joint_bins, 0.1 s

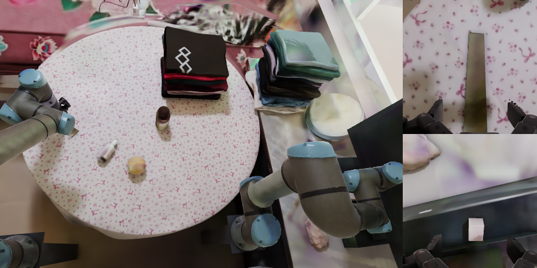R joints 1 -92 122 -139 -96 16, 112 -964 166, -9 -33 -94, 96 -26 0, 87. L joints 67 -69 110 -131 -90 108, 554 373 22, 0 0 -100, 77 -64 0, 87. Camera -8 2 1128, 39 -24 -89, -10 -97 21

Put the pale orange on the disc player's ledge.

128 128 128 128 128 128 254 128 128 128 128 128 128 255
